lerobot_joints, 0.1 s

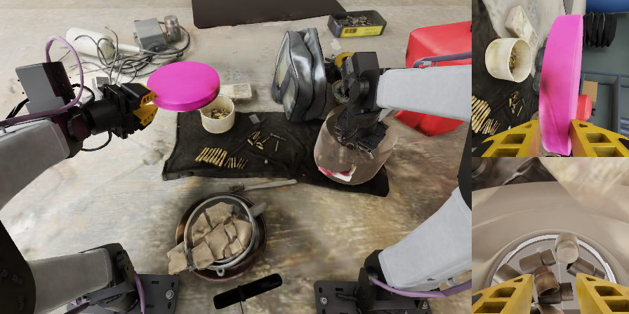R joints 3 92 56 -33 21 43, 347 -269 65, 35 -33 -88, -69 -72 0, 33. L joints 19 68 36 0 54 -63, 333 203 188, 73 -60 -31, 24 -19 95, 23. Camera -82 3 548, 60 4 -80, 4 -100 -2
{"right_j1.pos": 3.0, "right_j2.pos": 92.3, "right_j3.pos": 56.2, "right_j4.pos": -33.3, "right_j5.pos": 20.7, "right_j6.pos": 42.9, "right_grip.pos": 35, "left_j1.pos": 19.1, "left_j2.pos": 68.4, "left_j3.pos": 36.4, "left_j4.pos": -0.3, "left_j5.pos": 54.3, "left_j6.pos": -63.4, "left_grip.pos": 24}

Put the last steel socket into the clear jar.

{"right_j1.pos": 3.2, "right_j2.pos": 91.8, "right_j3.pos": 56.4, "right_j4.pos": -33.7, "right_j5.pos": 20.6, "right_j6.pos": 42.5, "right_grip.pos": 36, "left_j1.pos": 18.6, "left_j2.pos": 68.1, "left_j3.pos": 36.3, "left_j4.pos": -0.3, "left_j5.pos": 53.8, "left_j6.pos": -63.7, "left_grip.pos": 0}
